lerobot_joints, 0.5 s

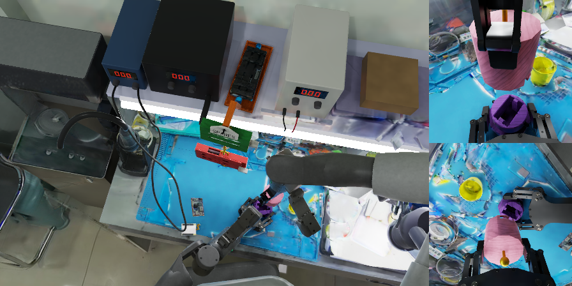R joints 106 35 -126 -108 -28 -41 48, 350 -140 182, 3 -2 -100, -48 88 -4, 55. L joints -7 22 63 -93 -19 8 7, 338 -123 67, 57 -73 -38, -79 -61 0, 57. Camera 127 42 1163, 37 -3 -93, -8 -100 0
{"right_j1.pos": 105.7, "right_j2.pos": 35.4, "right_j3.pos": -125.5, "right_j4.pos": -107.9, "right_j5.pos": -28.1, "right_j6.pos": -41.1, "right_j7.pos": 48.3, "right_grip.pos": 76, "left_j1.pos": -6.7, "left_j2.pos": 22.0, "left_j3.pos": 63.2, "left_j4.pos": -92.8, "left_j5.pos": -19.4, "left_j6.pos": 8.5, "left_j7.pos": 7.2, "left_grip.pos": 78}

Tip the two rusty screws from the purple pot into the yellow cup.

{"right_j1.pos": 120.3, "right_j2.pos": 41.3, "right_j3.pos": -127.3, "right_j4.pos": -108.8, "right_j5.pos": -17.4, "right_j6.pos": -41.8, "right_j7.pos": 61.1, "right_grip.pos": 62, "left_j1.pos": -13.3, "left_j2.pos": 24.8, "left_j3.pos": 67.1, "left_j4.pos": -96.6, "left_j5.pos": -10.2, "left_j6.pos": 6.4, "left_j7.pos": 2.1, "left_grip.pos": 64}
